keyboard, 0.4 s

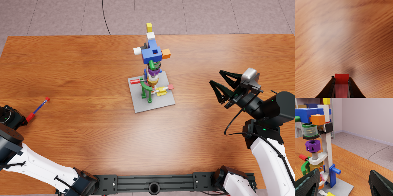R 235 500 273, -70 0 71, 71 2 70, 53. L -549 758 187, 6 100 0, -83 5 56, 13. Camera 795, 1 93 38, 100 -1 0

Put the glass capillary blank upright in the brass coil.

L> d53 r73 w70 i13 e14 j2 x13
